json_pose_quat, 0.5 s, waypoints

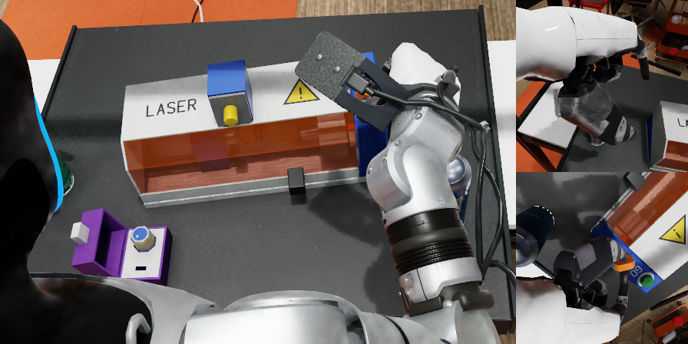R 403 -168 132, 33 54 -77, 90 -43 9, 9, tips 10 91 180, 0 116 179, -11 83 117, -28 85 117, -46 87 119. L 330 207 231, 17 -59 -79, -98 2 -22, 69, tips 6 -59 187, -3 -146 182, -16 -83 118, -33 -83 117, -51 -87 118. Camera -117 -199 740, 55 19 -81, 11 -98 -16
{"right": {"position": [0.403, -0.168, 0.132], "rotation": [0.146, -0.788, -0.513, -0.307], "gripper": 0.009, "thumb": [0.010, 0.091, 0.180], "index": [0.000, 0.116, 0.179], "middle": [-0.011, 0.083, 0.117], "ring": [-0.028, 0.085, 0.117], "little": [-0.046, 0.087, 0.119]}, "left": {"position": [0.330, 0.207, 0.231], "rotation": [0.146, 0.639, -0.698, 0.289], "gripper": 0.069, "thumb": [0.006, -0.059, 0.187], "index": [-0.003, -0.146, 0.182], "middle": [-0.016, -0.083, 0.118], "ring": [-0.033, -0.083, 0.117], "little": [-0.051, -0.087, 0.118]}}

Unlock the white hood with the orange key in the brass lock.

{"right": {"position": [0.403, -0.168, 0.129], "rotation": [0.145, -0.789, -0.512, -0.307], "gripper": 0.000}, "left": {"position": [0.330, 0.208, 0.231], "rotation": [0.143, 0.640, -0.698, 0.289], "gripper": 0.075}}
